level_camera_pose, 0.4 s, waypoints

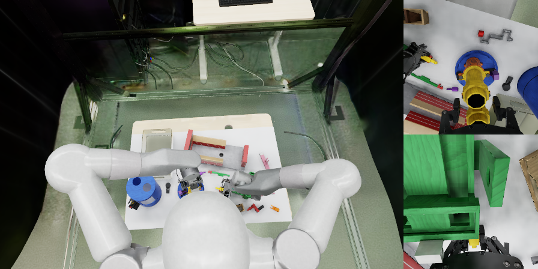R 85 1213 277, -25 97 7, -26 0 -96, 16. L -61 1027 255, 1 100 -1, -94 1 -35, 52. Camera 1229, -2 90 43, 100 2 0
R521803319475597507474500404016 L485757314501600499406501465052

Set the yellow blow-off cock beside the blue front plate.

R518796316475597505480500402000
